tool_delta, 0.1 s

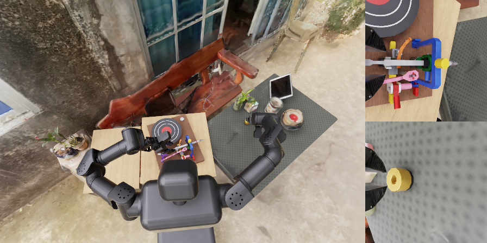R 490 1230 697, 2 86 51, -100 0 4, 20. L -90 1125 433, 57 80 20, 33 0 -94, 36. Camera 1300, -2 87 49, 100 2 0

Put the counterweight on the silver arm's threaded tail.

R500500500500500500501 L506499502500498500501
